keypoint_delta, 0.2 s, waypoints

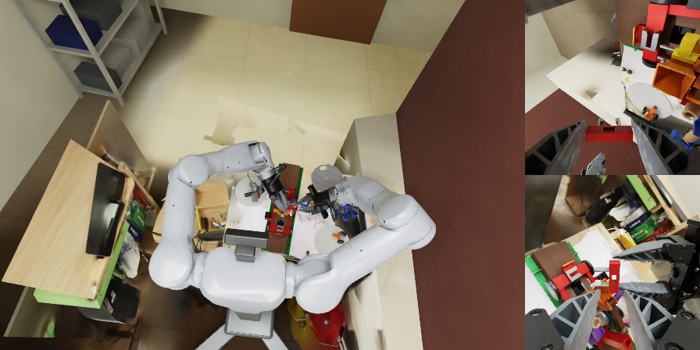R 169 1116 465, -75 66 3, -48 -58 66, 23. L 122 1145 471, 48 57 -66, 24 64 73, 45. Camera 1355, 2 88 48, 100 -2 0

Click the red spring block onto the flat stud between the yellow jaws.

R499499503506508494495495510 L497499495490470468512528533
